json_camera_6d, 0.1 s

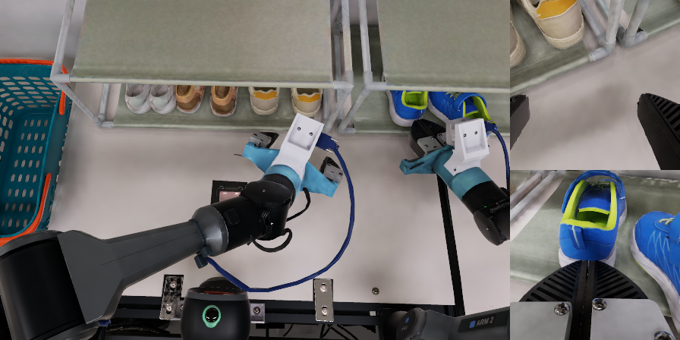R 332 -86 718, -24 -68 69, 97 -23 10, 0. L 84 -35 675, 30 -36 89, 89 43 -13, 96. Camera 846, 0 -29 -96
{"right": {"position": [0.332, -0.086, 0.718], "rotation": [-0.095, -0.694, -0.714, 0.967, -0.234, 0.099], "gripper": 0.000}, "left": {"position": [0.084, -0.035, 0.675], "rotation": [0.339, -0.828, -0.447, 0.892, 0.433, -0.126], "gripper": 0.096}}

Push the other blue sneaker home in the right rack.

{"right": {"position": [0.325, -0.103, 0.721], "rotation": [0.006, -0.671, -0.741, 0.971, -0.173, 0.164], "gripper": 0.000}, "left": {"position": [0.084, -0.035, 0.675], "rotation": [0.339, -0.828, -0.447, 0.892, 0.433, -0.127], "gripper": 0.097}}
